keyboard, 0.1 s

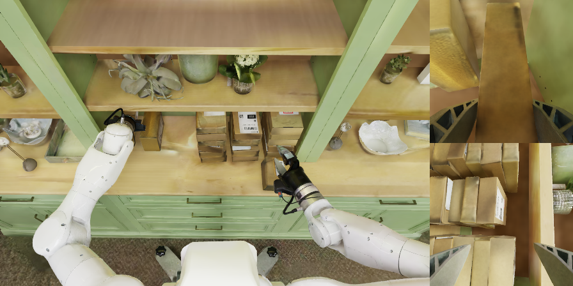R 222 824 484, -36 16 92, -6 -99 15, 73. L -368 898 705, -15 61 78, -96 -27 2, 48. Camera 1085, -1 84 54, 100 1 0

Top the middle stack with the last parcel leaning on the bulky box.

R> a8 f1 s11 i1 q3 L> r3 s11 l1 x43
